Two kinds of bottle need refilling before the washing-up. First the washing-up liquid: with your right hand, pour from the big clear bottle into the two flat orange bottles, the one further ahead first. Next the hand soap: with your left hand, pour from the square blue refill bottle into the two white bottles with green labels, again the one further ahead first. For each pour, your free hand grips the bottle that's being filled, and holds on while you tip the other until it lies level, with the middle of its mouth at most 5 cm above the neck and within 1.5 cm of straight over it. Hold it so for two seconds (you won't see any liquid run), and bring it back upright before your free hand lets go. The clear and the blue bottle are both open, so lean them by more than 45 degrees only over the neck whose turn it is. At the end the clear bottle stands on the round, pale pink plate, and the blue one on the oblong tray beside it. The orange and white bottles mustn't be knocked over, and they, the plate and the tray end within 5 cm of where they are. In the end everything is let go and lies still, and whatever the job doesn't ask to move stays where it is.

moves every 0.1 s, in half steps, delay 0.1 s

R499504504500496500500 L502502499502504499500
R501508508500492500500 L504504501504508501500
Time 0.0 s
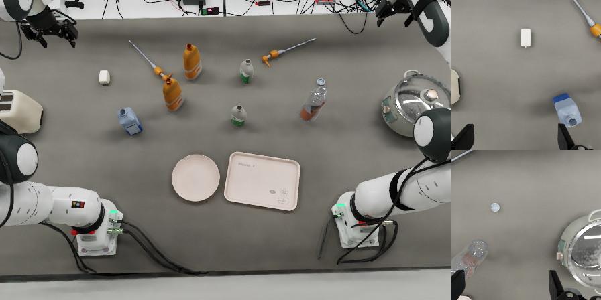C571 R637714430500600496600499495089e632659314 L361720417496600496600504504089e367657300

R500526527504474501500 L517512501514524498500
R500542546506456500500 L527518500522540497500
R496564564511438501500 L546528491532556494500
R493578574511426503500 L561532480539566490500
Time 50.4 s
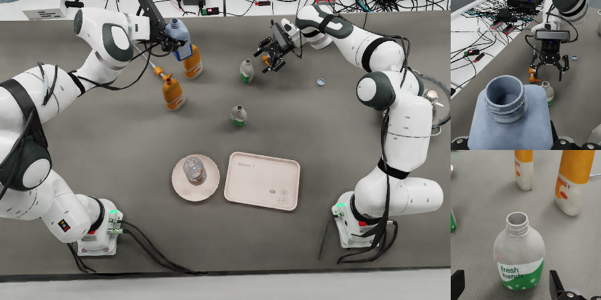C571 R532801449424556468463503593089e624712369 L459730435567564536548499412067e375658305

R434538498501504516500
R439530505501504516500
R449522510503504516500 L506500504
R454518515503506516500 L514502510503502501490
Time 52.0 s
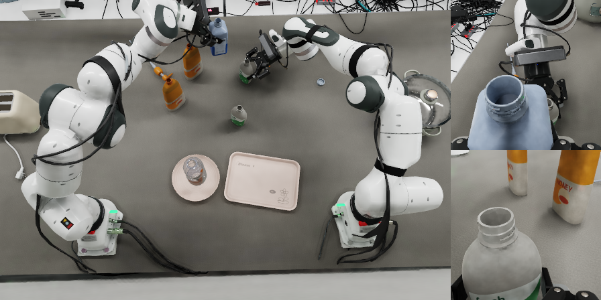C571 R519811447419549469464500593071e620721371 L496758458573567514518502402067e406687339

R503494497500498500460 L555622541518522524490
R504494494499500498460 L547610516528516539490
R503496495499498498460 L544594498535510550490
R504496494 L541582491538506557490
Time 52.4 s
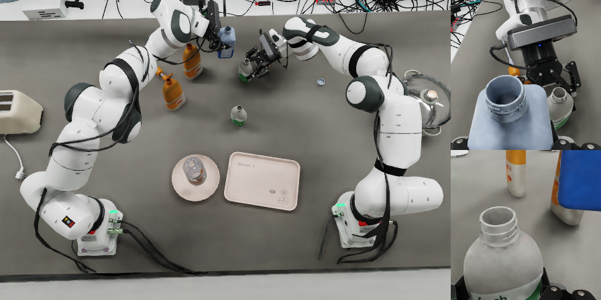C571 R518810448418549469465500594069e620721372 L502773463569572512508509401067e410702348

R504496494 L532570489539500561490
R504498494 L521566493539498563490
R504498494 L506560500539498563490
R504498494 L497556505539498563490
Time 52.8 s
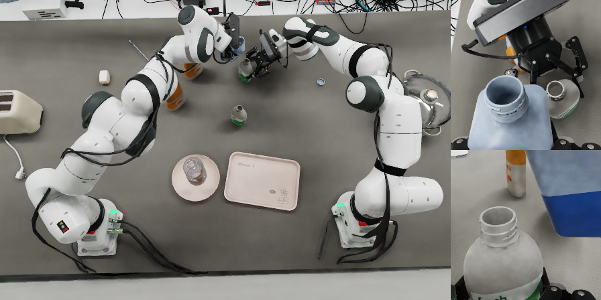C571 R518810448418549469465500593069e620721372 L510781459545585528499532405067e423706339

R505498496 L487546513541498562490
R505498496 L483536518544498564490
R503500497 L482526523544498564490
R503502497 L483520525544498565490
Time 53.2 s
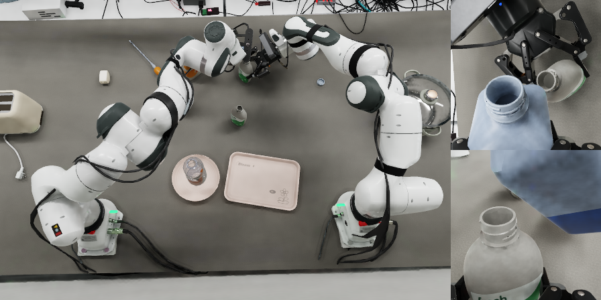C571 R518810447418549469464500593069e620721372 L510784458520587544487547413067e431710331

R503504497 L485514526544498565490
R503504497 L485510524545498567490
R503504497 L488506523543498562490
R503504497 L490504520540500558490
